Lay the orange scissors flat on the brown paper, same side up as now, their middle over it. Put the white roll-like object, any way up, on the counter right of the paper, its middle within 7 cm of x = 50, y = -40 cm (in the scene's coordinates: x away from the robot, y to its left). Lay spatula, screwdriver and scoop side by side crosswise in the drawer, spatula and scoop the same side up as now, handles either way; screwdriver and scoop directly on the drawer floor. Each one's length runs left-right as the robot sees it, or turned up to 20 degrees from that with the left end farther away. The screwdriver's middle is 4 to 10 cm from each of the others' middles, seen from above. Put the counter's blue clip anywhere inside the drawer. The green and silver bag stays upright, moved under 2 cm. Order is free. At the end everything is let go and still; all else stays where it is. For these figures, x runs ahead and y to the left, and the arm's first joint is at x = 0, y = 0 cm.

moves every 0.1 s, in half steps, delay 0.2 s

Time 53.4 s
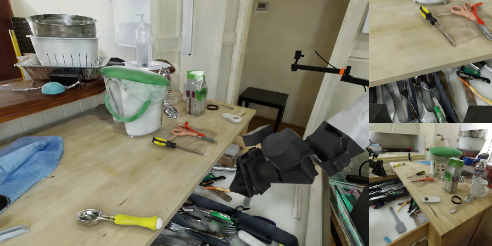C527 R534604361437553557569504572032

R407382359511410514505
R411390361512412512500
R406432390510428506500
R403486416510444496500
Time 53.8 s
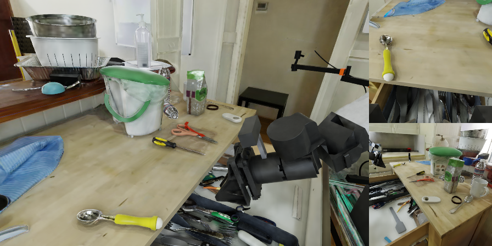C527 R519590343417548530536504593038

R414548451509462484500
R433586471509474476500
R463578485507482474500
R480554497505486480500
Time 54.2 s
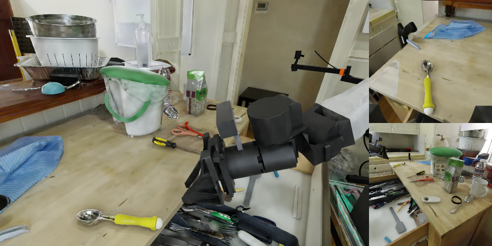C527 R499582331409540511514504599038

R496526500505490486500
R504512496504490490500
R510512494504490490500
R512516492504490488500
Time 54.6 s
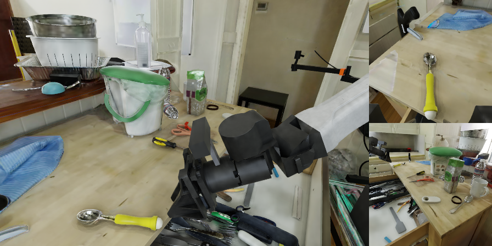C527 R494589331411545509511502599038

R512516494504490488500
R512516494506492488500
R512516496504492490500
R510514498504496492500
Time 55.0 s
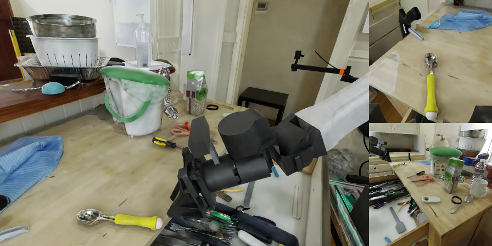C527 R494589331412546508510502600038

R506512498
R502506500
hold
R498496498
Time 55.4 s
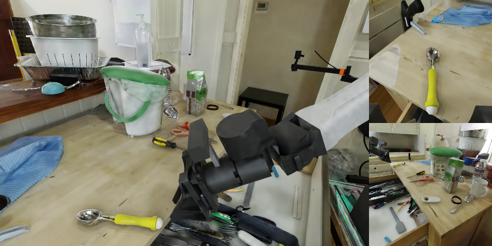C527 R495591330413550506507500600038

R498494498
R496492498
R498494498
R498494498
R498496498
R498496498
R498496498
R498496498
R484500501
R468504501
R436516506
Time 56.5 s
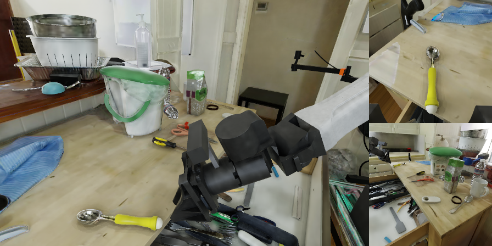C527 R495591330414550506507499600038

R417534515
R415546523502502492500
R427554529502502488500
R457562524503500486500
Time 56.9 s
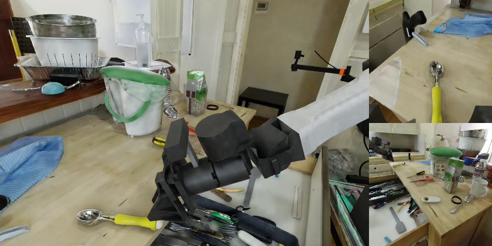C527 R482590329411545506507501600038

R477568517503498486500
R496568510503498486500
R502562506502498488500
R506550508502498490500
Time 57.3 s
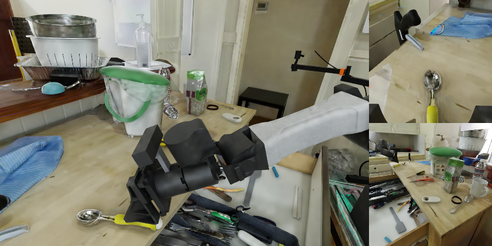C527 R472596332411545507508501600038

R504536508502500492500
R502526510
R502524510
R504522510
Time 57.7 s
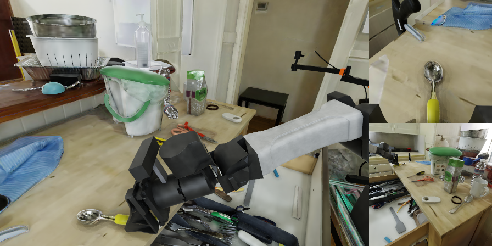C527 R472602332413548507508501600038

R504520510
R504520510
R504520510
R504518510
R504518510
R504512508
R502506506
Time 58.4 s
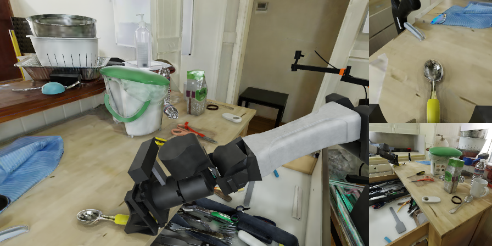C527 R472603332413549507508500600038

hold
hold
hold
hold
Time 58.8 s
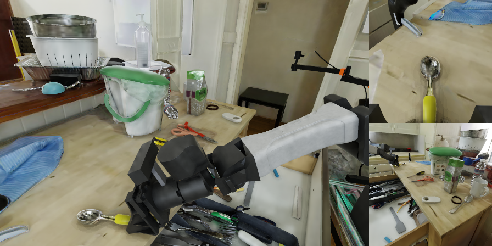C527 R472605333414550507508500600038

hold
R500500498500498502461
R500500498500498502461
R506480498500498500475
R510460500500500500484
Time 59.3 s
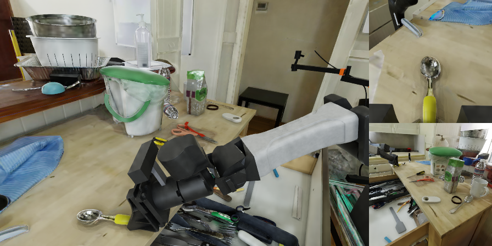C527 R472605333414550507508500600021

R520412497500500500484
R530364497500500500484
R550332504500506502490
R558304508498514508490
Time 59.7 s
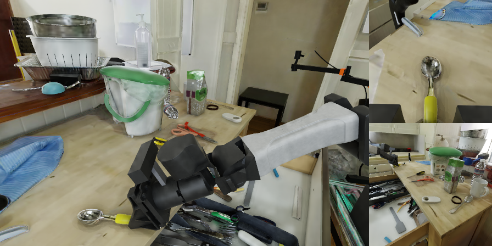C527 R474604333415552507508499600017

R585326527497534514490
R608370550499554516490
R633428567499572514490
R631460569499582518490
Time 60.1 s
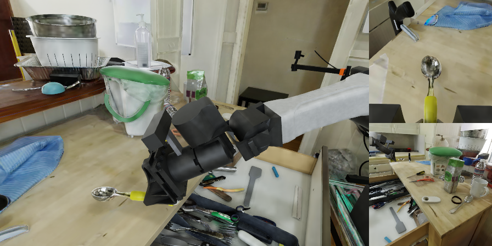C527 R484588336418556512513498599017

R629466571499588522490
R627454575501590528490
R627438581501592532490
R635436585503592532490
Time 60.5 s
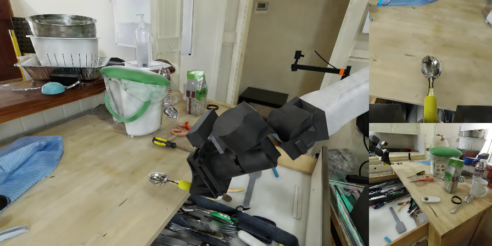C527 R508592346431560540545492589017

R643448587505590528490
R651470584507588522490
R653492586507584516490
R653506588509582514490
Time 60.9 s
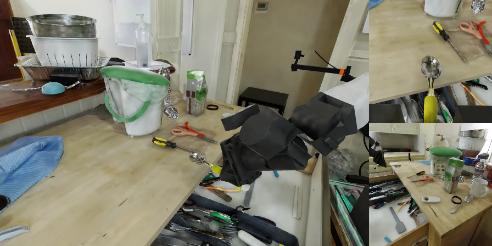C527 R528590357449556566577495563017

R648518592509578514490
R642522599511574516490
R632534599511570516490
R622542595513564516490
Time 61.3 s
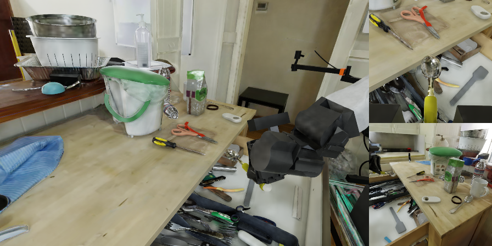C527 R549597367478556580595493531017

R608554592513558518490
R600570590513554516490
R595586588512550512490
R583592589513548514490
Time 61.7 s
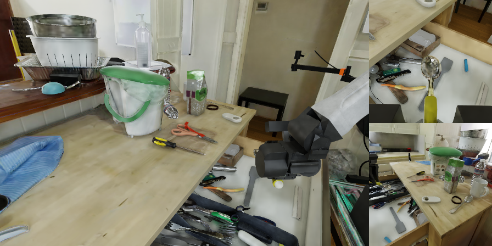C527 R569607381505554584600493499017

R573592587515546517490
R565590588515546521490
R557592574517540521490
R550592562517532521490
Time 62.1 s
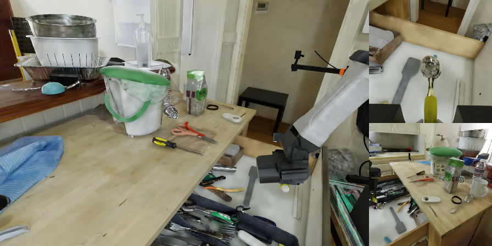C527 R587623394530553579595488472017

R531584537517518519490
R517572517515508519490
R496548510517502519490
R488530510517502519490
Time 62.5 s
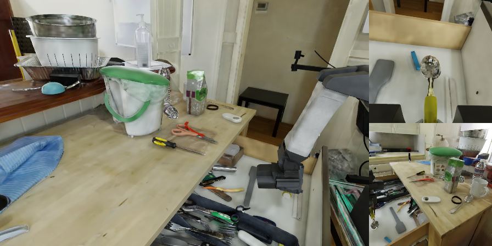C527 R599640401543552574589489456017

R482510511515500517490
R484498513515500515490
R486492511513500514490
R490492510512500510490
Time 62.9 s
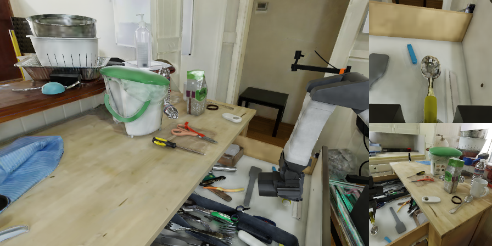C527 R600646401542552574589493455017

R492490508512500510490
R494490508512500508490
R496490508510500506490
R494490508508500504490
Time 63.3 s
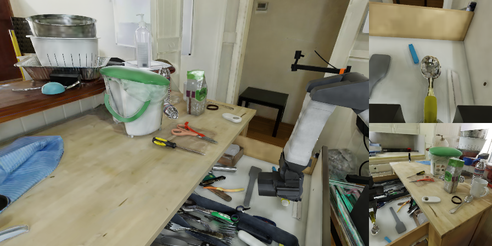C527 R599646401542552574589495454017

R492492506506498504490
R494492504
R496494502
R494494500
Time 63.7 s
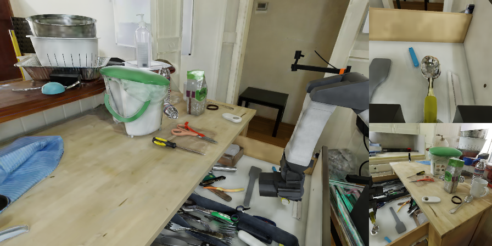C527 R600646402541550576589498454017

R492494500
R494496500
R494496500
R494496500
R494496500
R496496500
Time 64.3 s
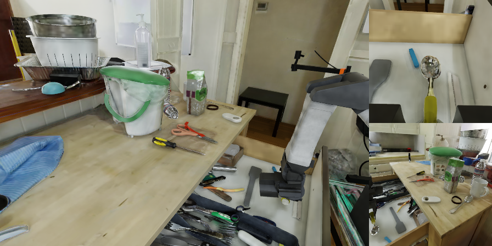C527 R600646402541550577589499454017

hold
hold
hold
hold
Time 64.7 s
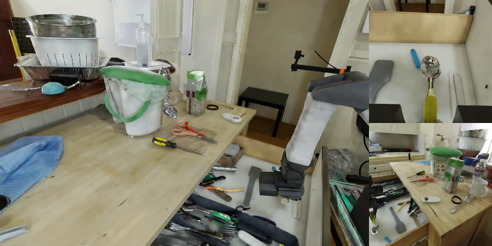C527 R599645402540550577589500454017

R502524498
R500546496
R500552496
R504554496
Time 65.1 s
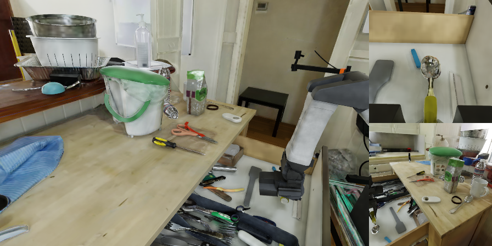C527 R599645402540550577589500454017

R506542496
R504532498
R504526498500502500519
R506524498498502498519
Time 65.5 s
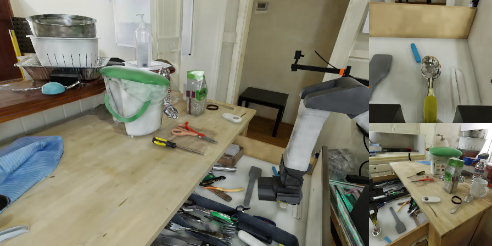C527 R598650402539550577589500455017

R506524496498502498518
R508522496
R510524496
R510520496
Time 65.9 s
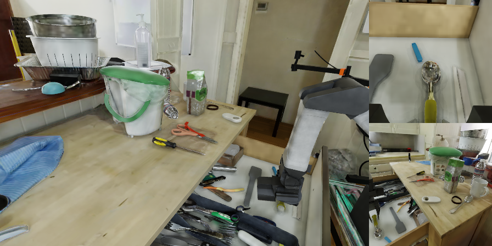C527 R598650402539550577589501455035

R504512498
R498504500
R496482498
R496462494
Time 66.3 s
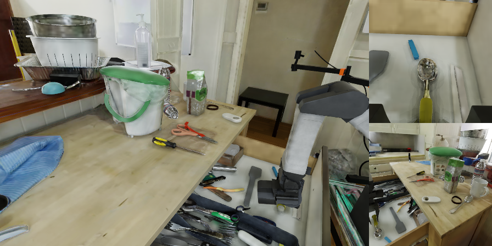C527 R599653402540550577589498455035

R488420490500496500500
R479378487500490500500
R453366486500470496500
R438376488500452492500
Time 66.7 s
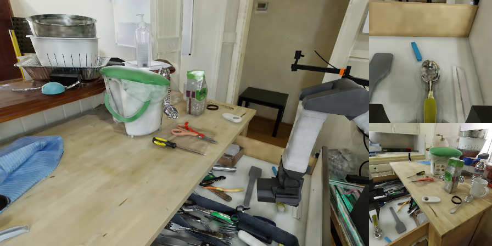C527 R597648402538550578589501455035

R430396491499436484500
R422406497501426480500
R402406504505422484500
R386402504506418488500
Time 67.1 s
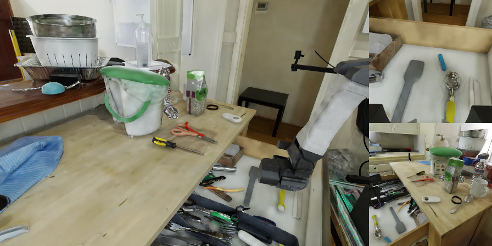C527 R586631400519551584597502476035

R376400501506414492500
R376402497504410492500
R374402493504408490500
R374400491504408490500
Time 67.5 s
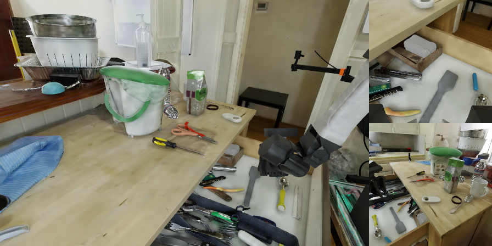C527 R570617401489548587599499513035

R369396489506406490505
R364386495506406496505
R364380495506406498506
R368380491506406498500
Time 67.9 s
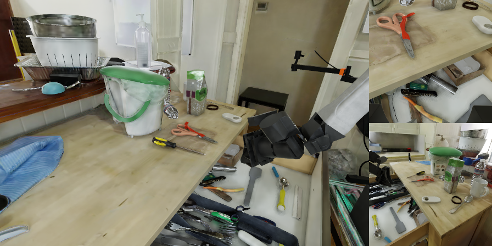C527 R551606400457550575585494552038

R375390487506408494505
R387410482506410488500
R397466488503426480500
R406528496499440470500
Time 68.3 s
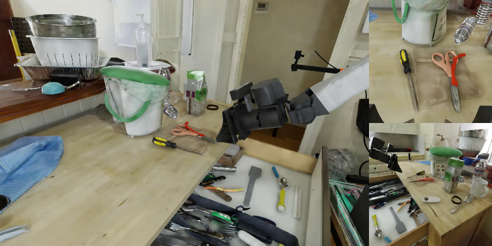C527 R528585401428543554558496581044

R426588501495460464500
R444612506493474462500
R472592507493484468500
R486560509495490476500
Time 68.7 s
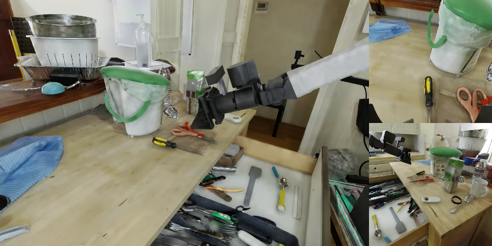C527 R507581403417543536537492593045

R502528506495492484500
R506512506498494490500
R512512504498494490500
R516518503498496490500
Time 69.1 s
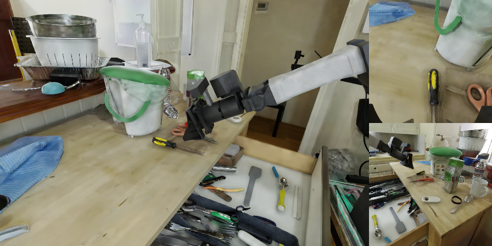C527 R503589404420550533533491594045

R516518503498496490500
R514518503498496490500
R514516503498496490500
R510512504500496494500
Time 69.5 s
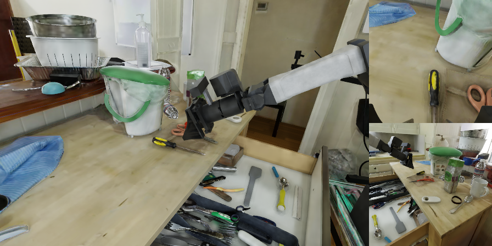C527 R503589404420551532532491594045

R504506500
hold
hold
hold
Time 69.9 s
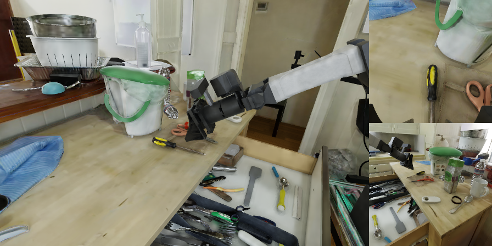C527 R504591405421554530530491595045

R486506505
R472510509
R441516522
R421522531
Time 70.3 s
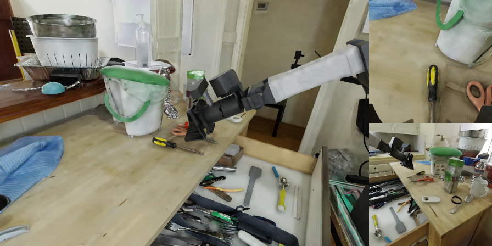C527 R503591405421554530530491595045

R417524533
R429528531
R455538522498500494500
R471546517496502492500
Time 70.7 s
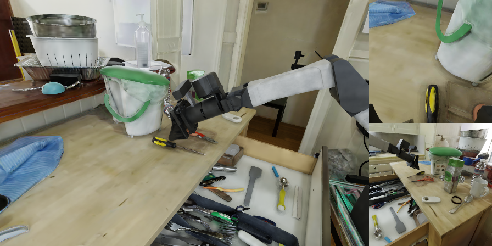C527 R489594410420551530530491595045

R490548512496502492500
R496544510498502492500
R504534508498502494500
R500522508
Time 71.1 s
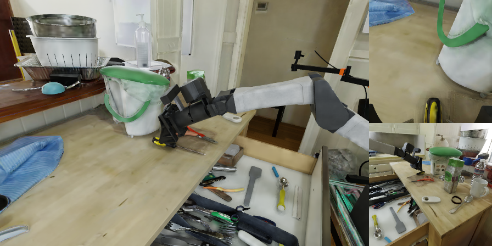C527 R483599412421553530530491595045

R500510508
R498506510
R498504510
R498504508
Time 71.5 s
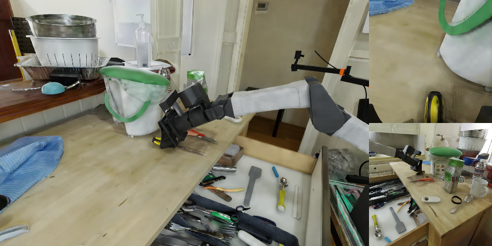C527 R483604412422555529529491595045

R498502508
R496500508
R496500508
R496500508
R496500506
R496496506
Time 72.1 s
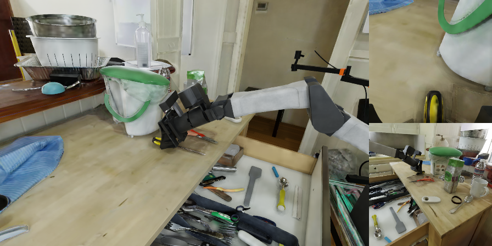C527 R484604413422555530530491595045

R496494504
R496492504
R496492502
R496494502
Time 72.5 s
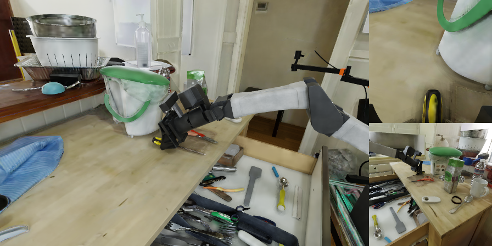C527 R484605413422556530530491595045

R496494502
R496494502
R498496502
hold
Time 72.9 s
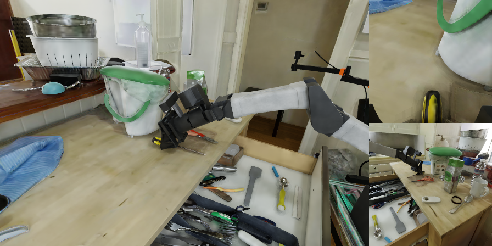C527 R484605413422555530530491595045

hold
hold
hold
hold
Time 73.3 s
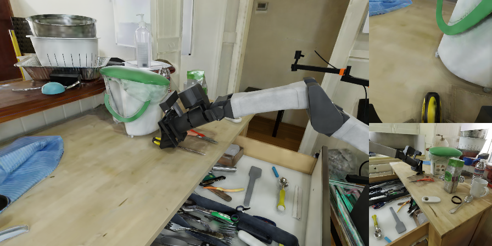C527 R483604413422554530530491595045

hold
R500500500500500500460
R500500500500500500460
R506482498500500500469
R510462494500500500476
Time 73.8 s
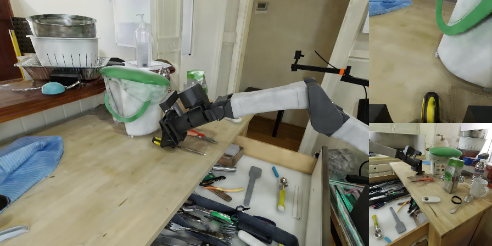C527 R483604414422554530530491595028

R522414489500500500476
R532366487500500500476
R553338484498506500490
R570314487500514504490
